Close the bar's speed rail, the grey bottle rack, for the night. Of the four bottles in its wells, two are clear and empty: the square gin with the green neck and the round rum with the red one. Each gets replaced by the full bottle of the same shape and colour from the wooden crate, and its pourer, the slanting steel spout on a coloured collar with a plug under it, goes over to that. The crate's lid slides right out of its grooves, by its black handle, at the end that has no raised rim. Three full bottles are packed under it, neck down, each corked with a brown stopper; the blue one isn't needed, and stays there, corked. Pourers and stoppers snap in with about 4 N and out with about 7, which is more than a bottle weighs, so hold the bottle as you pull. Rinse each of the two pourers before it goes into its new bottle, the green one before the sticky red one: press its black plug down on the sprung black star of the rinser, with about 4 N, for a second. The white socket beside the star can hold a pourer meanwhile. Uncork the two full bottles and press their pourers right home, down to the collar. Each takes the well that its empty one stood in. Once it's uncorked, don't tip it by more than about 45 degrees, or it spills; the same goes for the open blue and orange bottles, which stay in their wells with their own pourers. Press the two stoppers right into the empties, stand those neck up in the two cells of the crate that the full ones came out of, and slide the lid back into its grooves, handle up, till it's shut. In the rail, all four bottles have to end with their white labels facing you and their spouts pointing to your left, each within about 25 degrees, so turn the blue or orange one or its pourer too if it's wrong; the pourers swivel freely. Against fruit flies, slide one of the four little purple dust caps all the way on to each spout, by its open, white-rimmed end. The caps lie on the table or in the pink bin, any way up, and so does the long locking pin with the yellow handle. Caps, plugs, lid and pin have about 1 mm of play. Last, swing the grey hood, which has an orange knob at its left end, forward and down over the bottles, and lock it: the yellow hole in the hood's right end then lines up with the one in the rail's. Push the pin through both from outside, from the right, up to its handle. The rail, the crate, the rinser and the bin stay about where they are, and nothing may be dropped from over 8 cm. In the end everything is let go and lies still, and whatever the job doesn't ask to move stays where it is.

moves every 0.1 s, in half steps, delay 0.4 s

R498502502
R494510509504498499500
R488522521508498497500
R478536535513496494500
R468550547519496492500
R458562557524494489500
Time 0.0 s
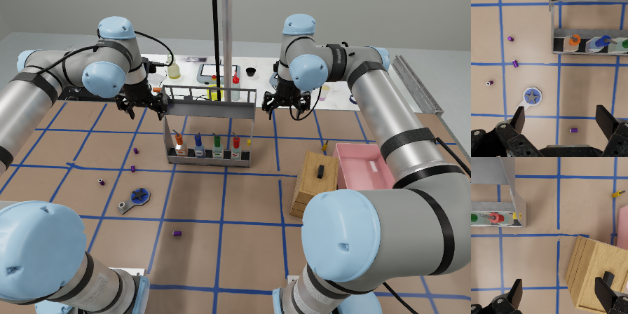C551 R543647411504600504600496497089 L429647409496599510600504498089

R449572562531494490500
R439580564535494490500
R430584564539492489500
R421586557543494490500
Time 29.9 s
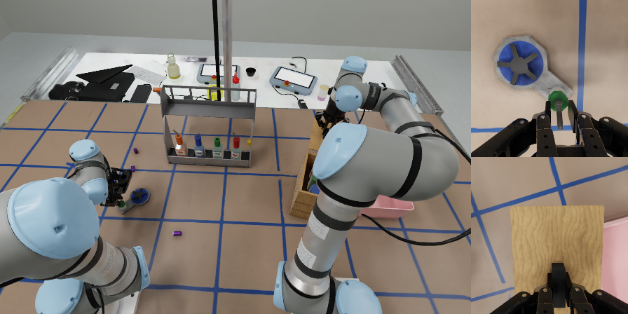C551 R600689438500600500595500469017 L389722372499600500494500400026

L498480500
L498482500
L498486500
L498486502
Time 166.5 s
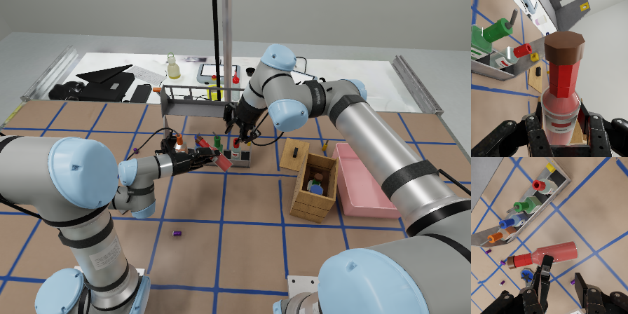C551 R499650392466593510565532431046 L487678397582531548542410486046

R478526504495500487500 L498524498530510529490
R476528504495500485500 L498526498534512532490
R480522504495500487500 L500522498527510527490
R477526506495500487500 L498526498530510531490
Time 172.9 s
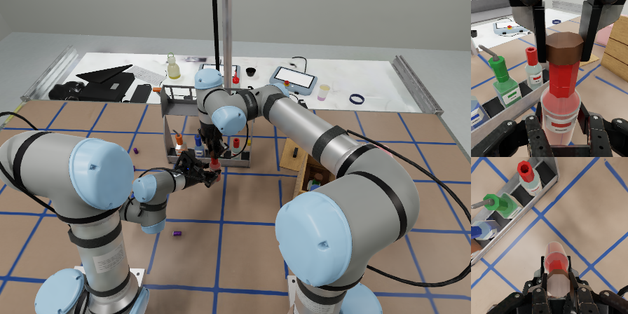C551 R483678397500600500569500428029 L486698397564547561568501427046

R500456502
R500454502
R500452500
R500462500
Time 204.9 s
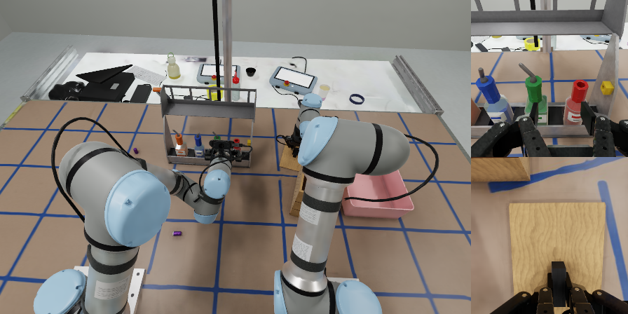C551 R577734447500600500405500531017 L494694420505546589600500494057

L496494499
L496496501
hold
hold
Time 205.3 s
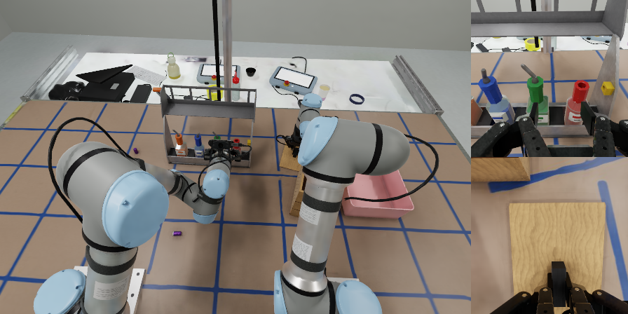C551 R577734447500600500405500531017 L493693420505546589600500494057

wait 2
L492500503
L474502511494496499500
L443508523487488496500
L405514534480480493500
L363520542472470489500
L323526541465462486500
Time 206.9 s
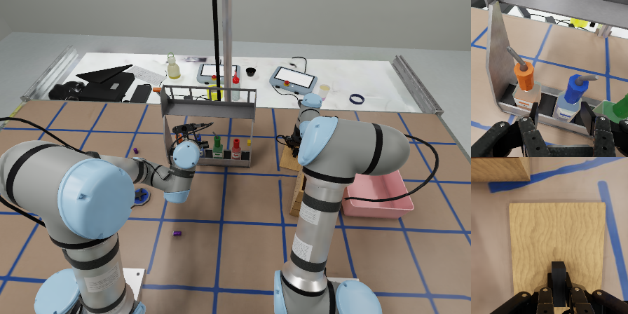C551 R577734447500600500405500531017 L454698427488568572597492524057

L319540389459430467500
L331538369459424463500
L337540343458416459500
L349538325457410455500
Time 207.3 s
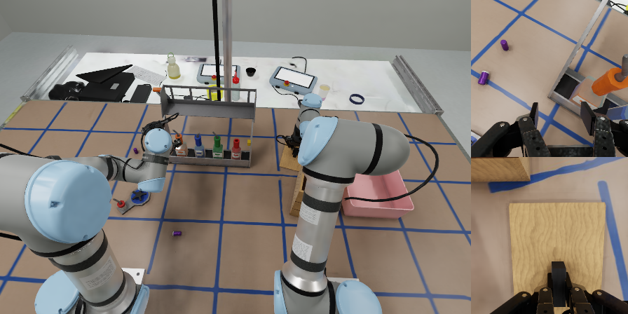C551 R577734447500600500405500531017 L427703421481582553585487551057

L373536318457408455500
L402530321462412458500
L429524336466418461500
L451518358471428467500
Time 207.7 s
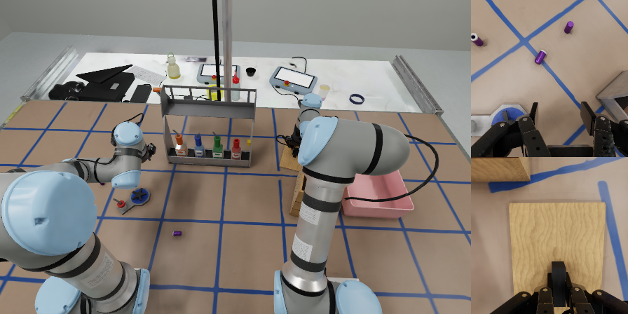C551 R577734447500600500405500531017 L405708406481593532563487577057

L469514386476442472500
L483510418484458479500
L490506447490472488500
L496504470495484493500
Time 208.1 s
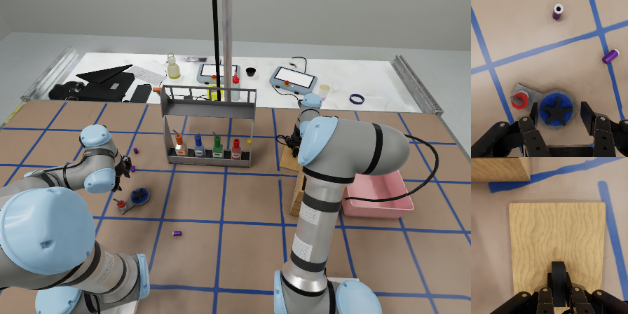C551 R577734447500600500405500531017 L392712385490599510529493595057

L499502484497492496500
L501502492
hold
hold
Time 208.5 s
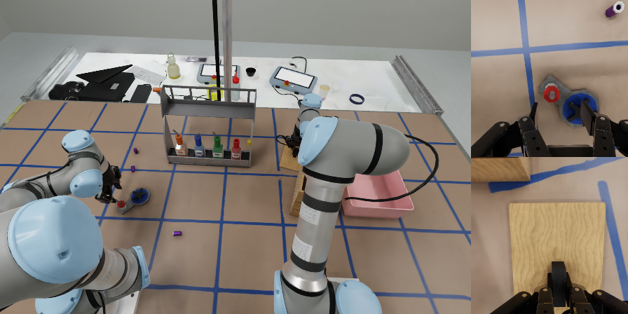C551 R577734447500600500405500531017 L389713373499600501509499600057

hold
hold
hold
R500490500 L500510502500500500468
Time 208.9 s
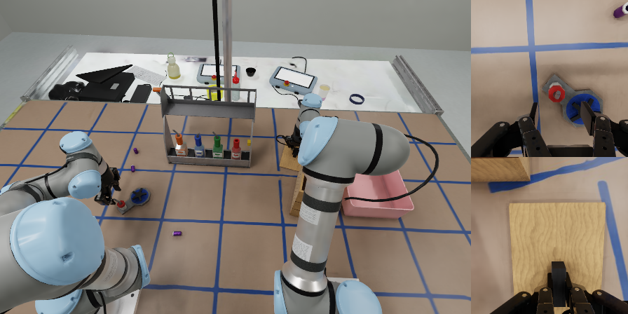C551 R577734447500600500405500531017 L389713372500600501507499600057

R500480500 L500520502500498500468
R500470500 L500530502500498500468
R500462502 L500536500
R500458502 L500540500500500500479
R500456502 L500540500500500500494
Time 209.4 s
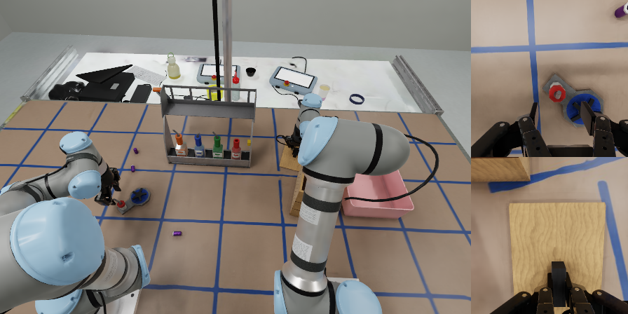C551 R577734447500600500405500531017 L389714372500600500506500600057

R500466502 L500534500
R500476502 L500528502
R500484502 L500520502
R500490500 L500514502
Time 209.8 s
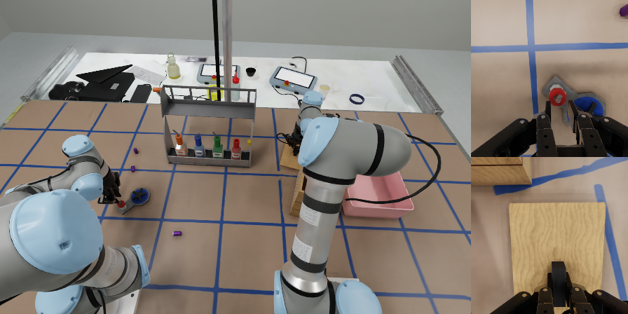C551 R577731447500600500405500531017 L389717372500600500506500600025

R500494500 L500510500
L500506500
L500504500500500500474
L500504500500500500474
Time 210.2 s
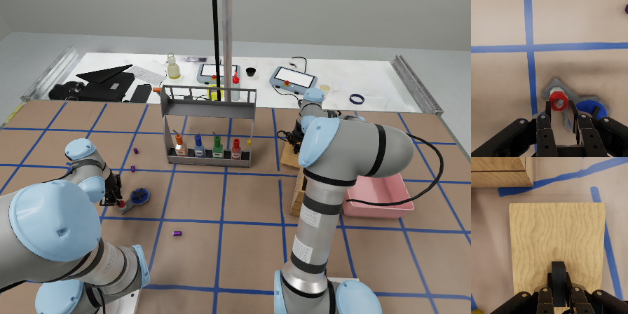C551 R577728447500600500405500531017 L389721372500600500506500600025

L500502500500500500474
hold
L500500500500500500484
L500500500500500500493
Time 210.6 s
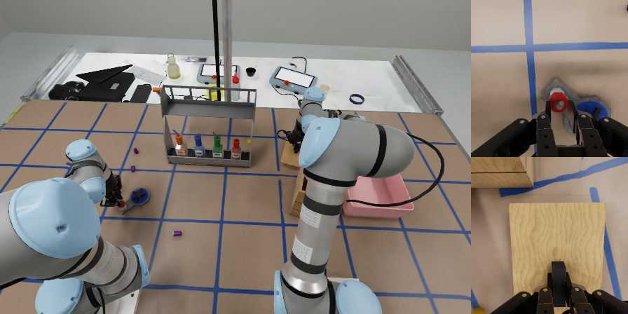C551 R577727447500600500405500531017 L389722372500600501506500600025

L500488500500500500493
L500478500500500500493
L500476500
L498468502
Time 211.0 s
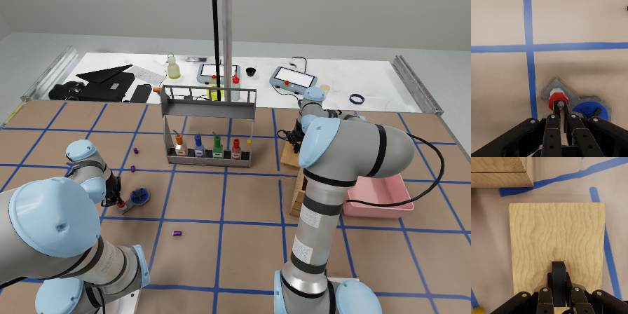C551 R577727447500600500405500531017 L389722372500600501506499600007

L498466502
L498466502
L500466502
L502468500
L504470499
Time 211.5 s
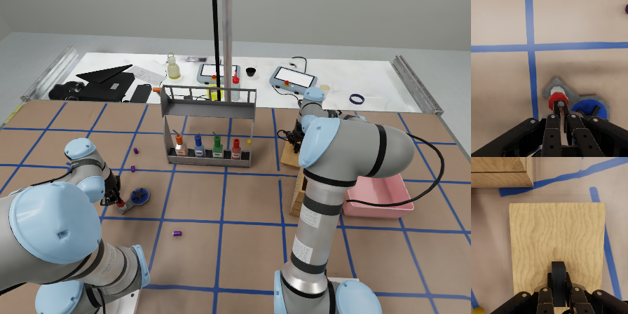C551 R577727447500600500405500531017 L389720372500600500506500600007

L504472499
L506474499
L508476497
L508478497
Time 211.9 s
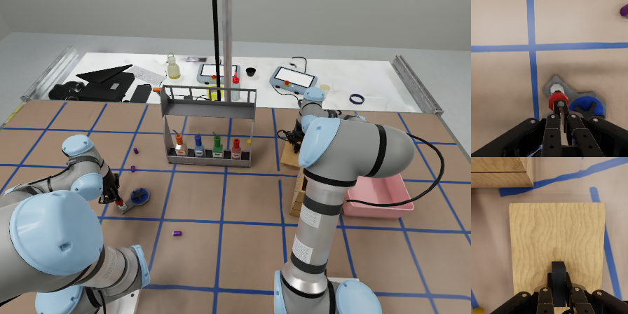C551 R577727447500600500405500531017 L389716372500600500506500600007

L508482497
L508484497
L506484497
L506486499
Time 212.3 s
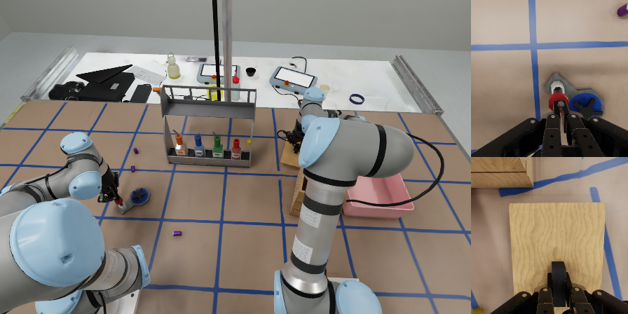C551 R577727447500600500405500531017 L390714371500600500505500600007

L506488499
L506488499
L506490499
L504490499
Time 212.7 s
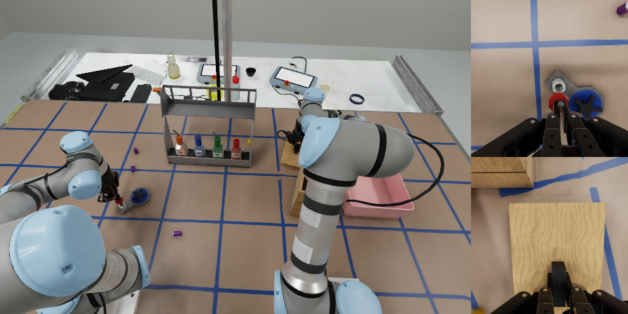C551 R577727447500600500405500531017 L391712371500600500505500600007

L504490499
L504490499
L504490497
L504490497
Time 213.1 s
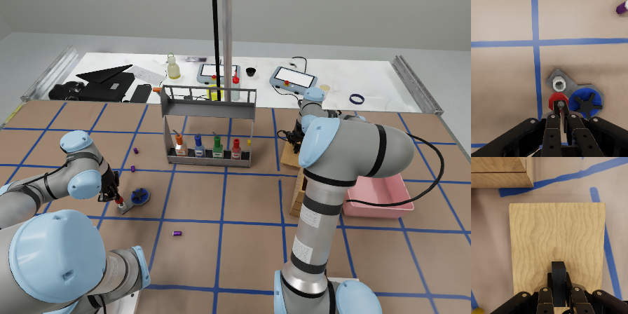C551 R577727447500600500405500531017 L391711370500600500505500600007

L506490497
L506490499
L506490499
L504490499
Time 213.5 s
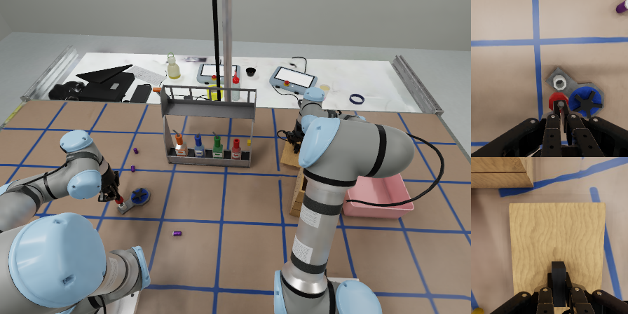C551 R577727447500600500405500531017 L392710370500600500505500600007

L502492500
L502492500
L500494500
L500496502
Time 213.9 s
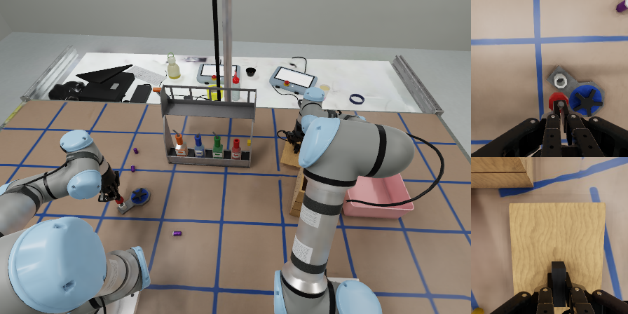C551 R577727447500600500405500531017 L392709369500600500505500600007

L500496502
hold
hold
hold
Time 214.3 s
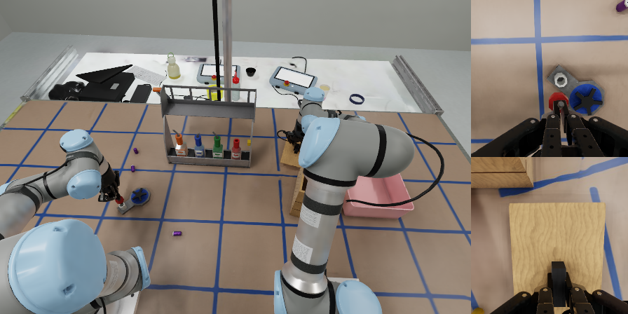C551 R577727447500600500405500531017 L393709369500600500505500600007

hold
R529452495
R592350471
R648250434
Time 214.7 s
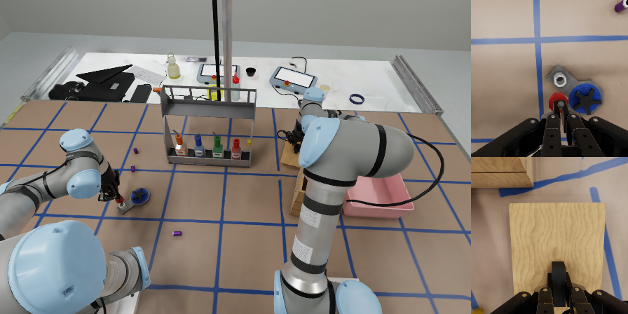C551 R577727447500600500405500531017 L393708369500600501506499600007

R637270438
R602324447
R583350444
R554402460
R537432471
R521460482
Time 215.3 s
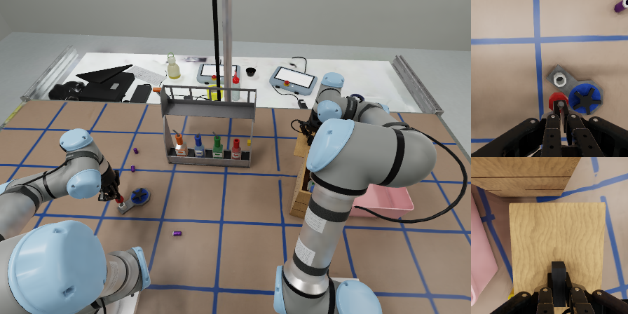C551 R589709443500600500405500531017 L393708370500600501506499600007

R513478492
R506490497
hold
R498504502
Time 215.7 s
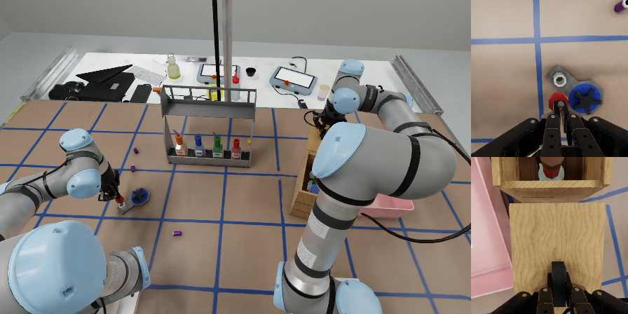C551 R598693437500600500405500531017 L393708370500600501506499600007

R496506503
R496508503
R496508503
R496508503
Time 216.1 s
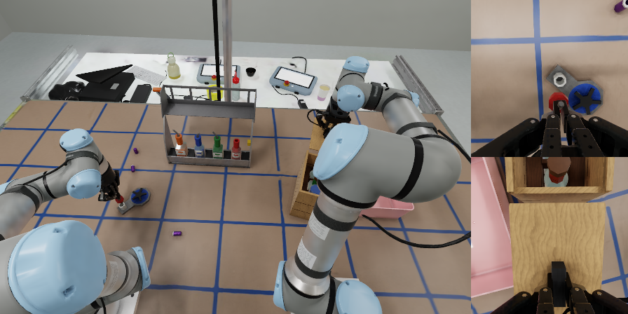C551 R600689436500600500405500531017 L393708370500600501506499600007

R496508501
R498506498
hold
hold
hold
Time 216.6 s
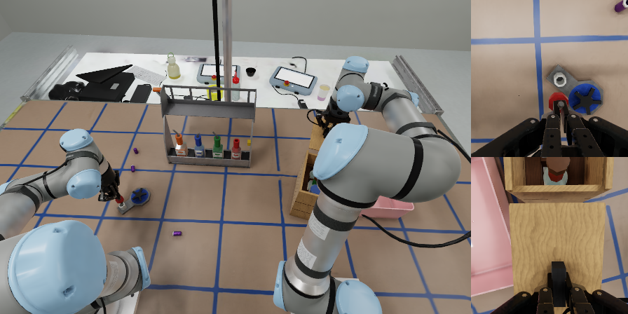C551 R600689436500600500405500531017 L393708369500600501506499600007

hold
hold
L501496506
L509484525
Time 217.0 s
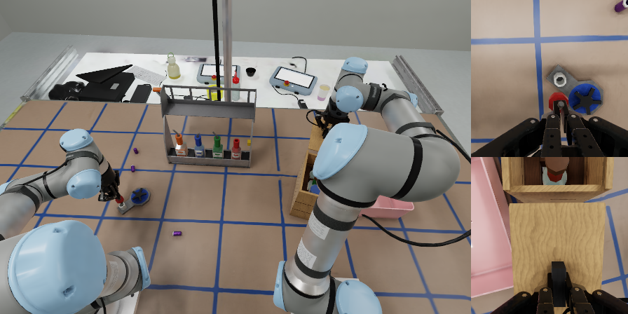C551 R599690436500600500405500531017 L393708369500600501506499600007

L520468553
L539448590
L562430625
L590414658
L626404684
L663400700
L639424657
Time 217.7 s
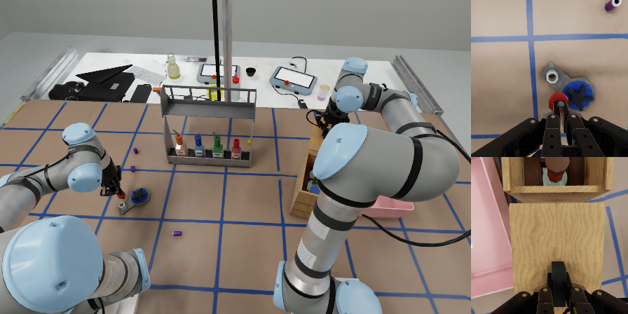C551 R599690436500600500405500531017 L395705375500600500505500600007

L672426657
L705432653
L673448619
L711448619
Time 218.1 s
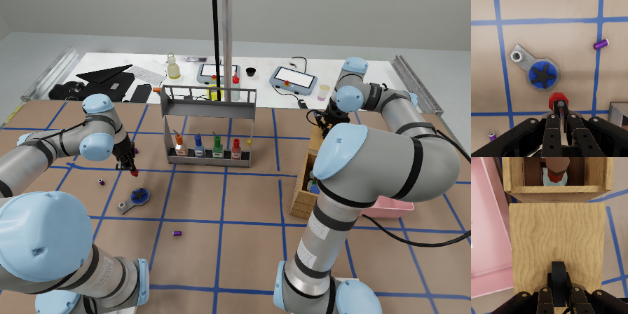C551 R599690436500600500405500531017 L408694396500600500506500600007

L746452609
L703464584
L735466574
L755472557
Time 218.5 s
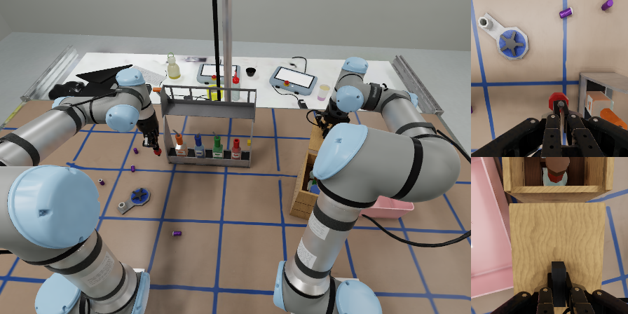C551 R599690436500600500405500531017 L429686414500600500506500600007

L705480539
L722484526
L721488510
L722492500
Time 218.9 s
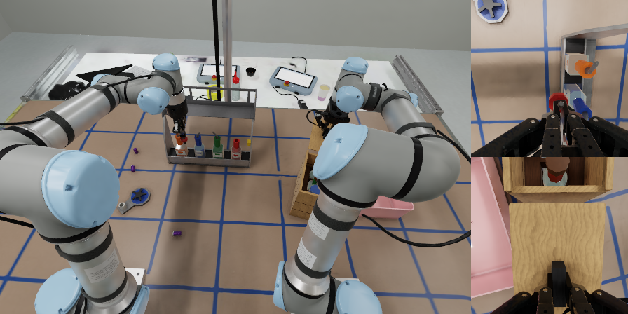C551 R599690436500600500405500531017 L455681425500600500505500600007

L700496491
L656498487
L604500489
L562500493
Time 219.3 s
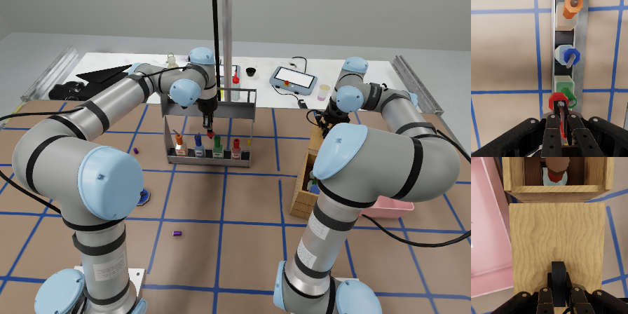C551 R599690436500600500405500531017 L482679429500600500506500600007

L532500496
L516500497
L508500499
L504500499
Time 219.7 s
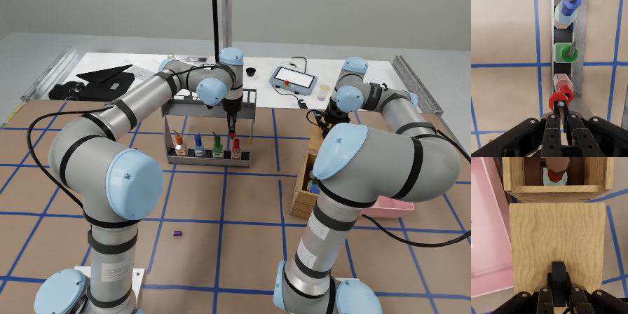C551 R599690436500600500405500531017 L502678428500600500506500600007

hold
hold
hold
hold
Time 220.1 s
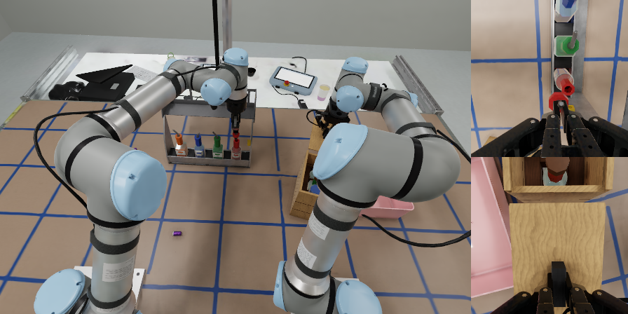C551 R599690436500600500405500531017 L504678428500600500506500600007

hold
R497500492 L499508508
R493500483 L501514518
R492500477 L501522526
R491498475 L502526532
R492498479 L501522526
R494498481 L500522524500502498493
R495498483 L500522522
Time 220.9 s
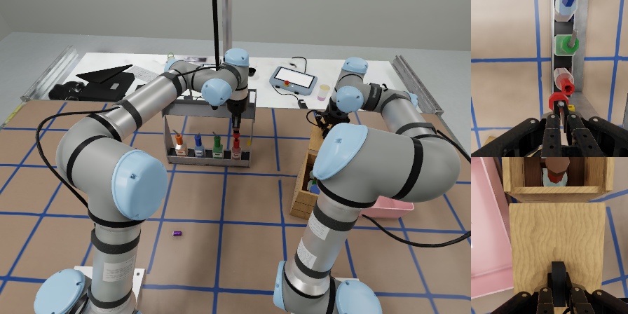C551 R599690436500600500405500531017 L505679428500600500506500600007

R495498485 L502520520
R495498485 L501522516
R495498485 L502524512
R495498487 L501524508
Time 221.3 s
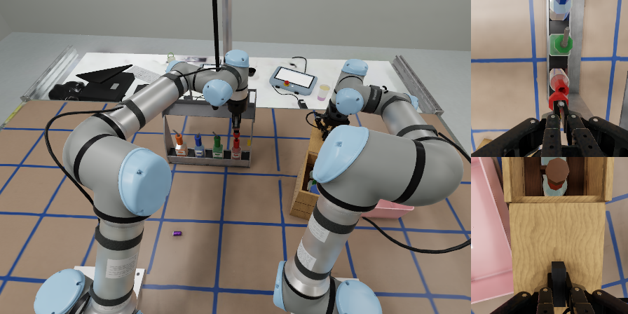C551 R598690433500600500405500531017 L505682432500600500506500600007

R496500489 L501520504
R497500492 L500520502
R499500494 L500520500
L498520500
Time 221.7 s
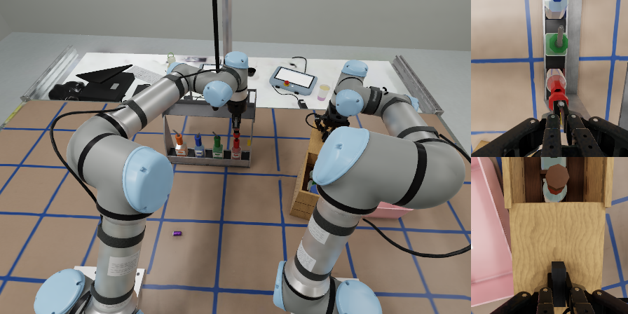C551 R598690431500600500405500531017 L505685434500600500506500600007

L498518500
L498518500
L498516500
L500516500
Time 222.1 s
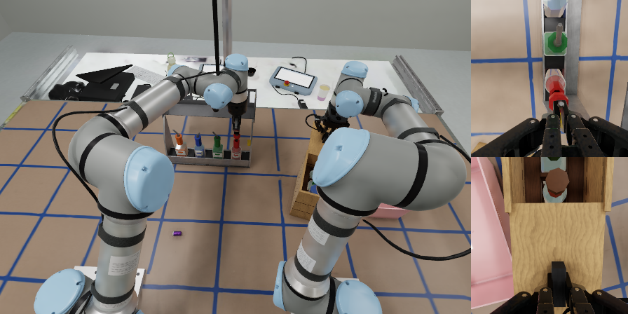C551 R597690430500600500405500531017 L505687434500600500506500600007

L500514500
L500514500
L500512500
L500512500
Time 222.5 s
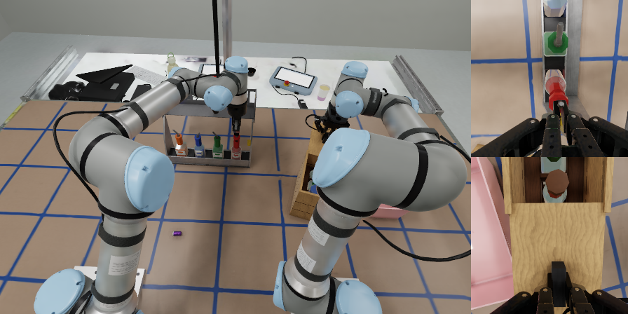C551 R597690430500600500405500531017 L505689434500600500506500600007

L500512500
L500510500
L500510500
L500510498
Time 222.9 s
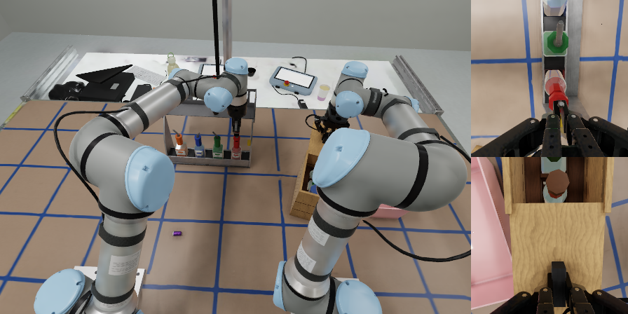C551 R597690430500600500405500531017 L505690434501600500506500600007

L500510498
L500512498
L500512500
L500512500
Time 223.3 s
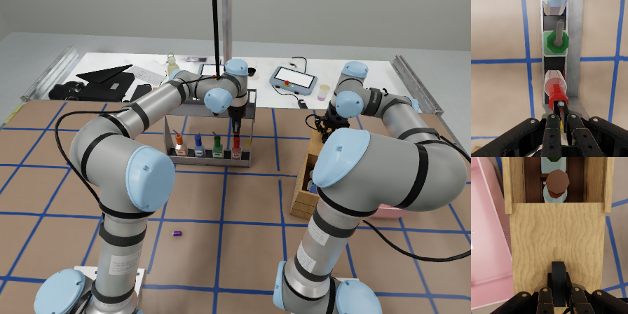C551 R597690430500600500405500531017 L505691434500600500506500600007

L500510500
L500506500
L500504500
L498504498
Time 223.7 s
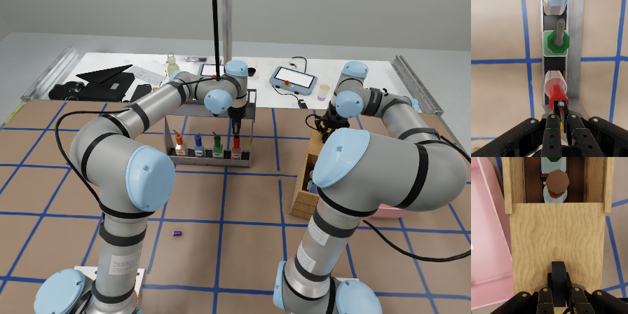C551 R597690430500600500405500531017 L505692434500600500506500600007

L498504498
L498504498
L498504498
L498504498
L500504498
L500504498
L500504498
L500504498
L498504498
L498504498
R496500489 L498504498498500498519
R492500477 L500504498498500498519
R491500471 L500504498498500500519
R487498464 L500504498498500500519
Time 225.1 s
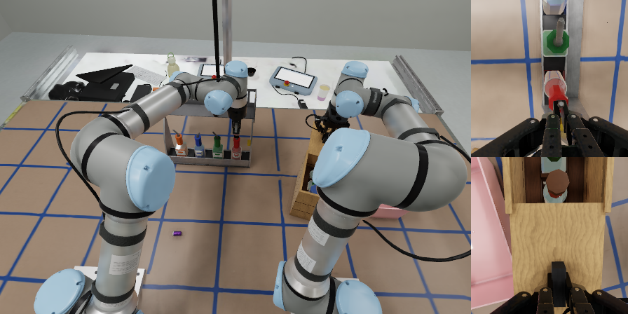C551 R597690430500600500405500531017 L505692434501600501506499600007

R486498460 L498504498498500500513
R488498466
R491498471 L500488500
R492498479 L500476500
